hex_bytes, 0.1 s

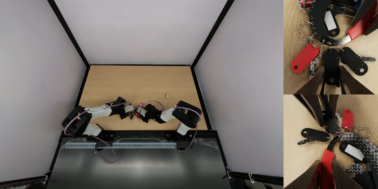R -19 935 329, -74 65 20, 26 0 97, 18. L -107 932 348, 47 87 13, 36 -6 -93, 21. Camera 950, 0 87 50, 100 0 0

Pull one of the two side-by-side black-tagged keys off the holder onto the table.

7FB8017FE800800800FFF7D57DB7C4800800800FFF
